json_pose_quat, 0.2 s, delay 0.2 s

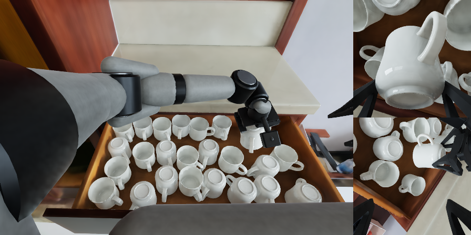R 356 -387 274, 28 58 -77, 55 56 62, 88. L 454 -215 169, 19 -20 -96, -8 97 -22, 73. Base. Camera 64 57 624, 70 -2 -72, -1 -100 1
{"right": {"position": [0.356, -0.387, 0.274], "rotation": [0.032, 0.322, 0.882, 0.341], "gripper": 0.088}, "left": {"position": [0.454, -0.215, 0.169], "rotation": [0.090, -0.050, 0.989, -0.107], "gripper": 0.073}, "base": [0.000, 0.000, 0.000]}

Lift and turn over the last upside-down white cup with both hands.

{"right": {"position": [0.356, -0.386, 0.274], "rotation": [0.031, 0.321, 0.883, 0.340]}, "left": {"position": [0.457, -0.186, 0.191], "rotation": [0.044, -0.098, 0.968, -0.229], "gripper": 0.032}, "base": [0.000, 0.000, 0.001]}
